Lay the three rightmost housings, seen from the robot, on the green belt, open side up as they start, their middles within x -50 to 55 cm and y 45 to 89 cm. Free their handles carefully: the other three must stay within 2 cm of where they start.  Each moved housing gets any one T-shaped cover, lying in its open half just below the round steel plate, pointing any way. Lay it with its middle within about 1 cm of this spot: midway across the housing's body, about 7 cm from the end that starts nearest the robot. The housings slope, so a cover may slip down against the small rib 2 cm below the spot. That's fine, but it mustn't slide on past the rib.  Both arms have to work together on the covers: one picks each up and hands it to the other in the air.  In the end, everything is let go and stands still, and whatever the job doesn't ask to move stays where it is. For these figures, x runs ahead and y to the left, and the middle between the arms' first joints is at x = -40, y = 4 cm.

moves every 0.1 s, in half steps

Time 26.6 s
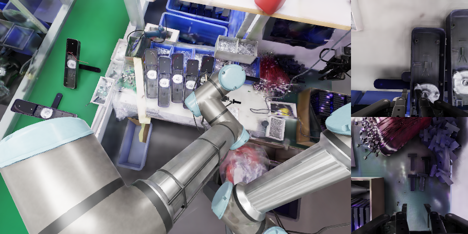C577 R689673344500600500521500598032 L547673335505591542401500513017

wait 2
L498504501
L500506503
L500506503
L501508504
L500510506
L500512506
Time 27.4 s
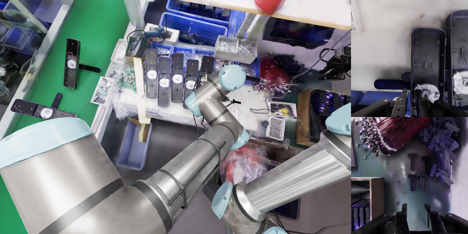C577 R689673344500600500521500598032 L547673334505591542401500513017

L500510506
L500506506
L501506504
L500504503
L500504503
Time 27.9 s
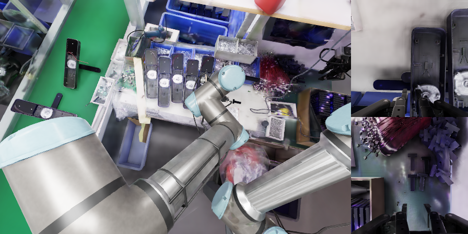C577 R689673344500600500521500598032 L547674335505591542401500513017

hold
hold
hold
hold
L500500500498500501483
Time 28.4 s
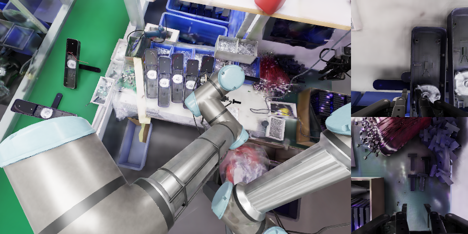C577 R689673344500600500521500598032 L547674335505591542401500513017

L499500498498500501483
L499500498498500501483
L499500498
L499500498500500500490
